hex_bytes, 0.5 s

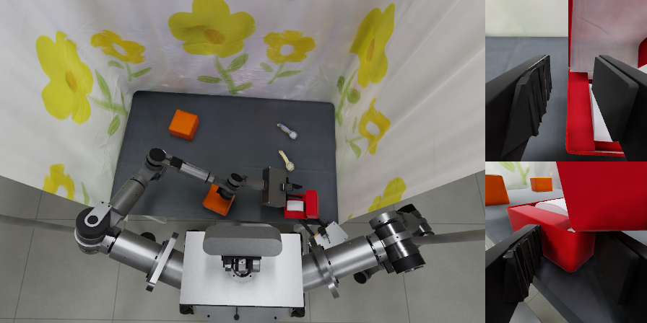R 264 1279 155, -62 14 77, 78 0 63, 44. L 218 1207 250, 84 55 -5, -5 0 -100, 33. Camera 1301, 0 95 30, 100 0 0

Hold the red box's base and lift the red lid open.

8008008008008008006487D97E082E7FF8217FD903
